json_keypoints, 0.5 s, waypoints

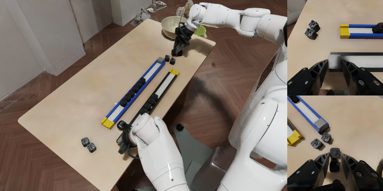R 538 -411 39, 29 33 -90, 76 -64 1, 30. L 395 270 34, 50 4 -87, 9 -100 0, 33. Camera 117 498 799, 37 -50 -78, -80 -60 0
{"right": {"points": [503.2, -450.5, 147.1, 518.3, -394.3, 39.1, 556.9, -426.8, 39.4]}, "left": {"points": [335.4, 264.8, 138.4, 397.4, 243.8, 34.4, 392.8, 296.6, 34.5]}}

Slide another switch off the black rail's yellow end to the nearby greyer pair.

{"right": {"points": [503.1, -449.2, 136.4, 529.5, -402.7, 28.5, 544.8, -415.5, 28.5]}, "left": {"points": [336.3, 264.8, 139.0, 397.1, 250.5, 34.7, 393.7, 289.4, 34.7]}}
